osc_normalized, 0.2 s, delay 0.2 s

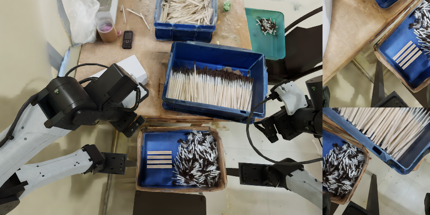R 166 -242 244, 34 19 -92, 54 -84 3, 98. L 155 191 233, 24 -15 -96, -64 -77 -4, 98. Camera 8 58 729, 33 6 -94, 7 -100 -3

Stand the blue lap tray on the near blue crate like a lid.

[-0.118, 0.068, -0.083, -0.040, 0.018, 0.154, -0.90, -0.120, -0.078, -0.073, 0.032, -0.001, -0.132, -1.00]
